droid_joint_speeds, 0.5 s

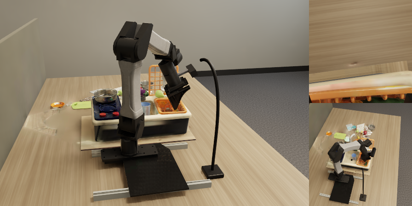R joints -41 89 64 -49 21 53, 211 -223 108, -5 -44 -90, -99 13 -1, 36. Camera -903 115 597, 90 -20 -38, -22 -98 1

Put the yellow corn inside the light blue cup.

[0.01, 0.00, -0.01, 0.01, 0.01, 0.01, 0.77]
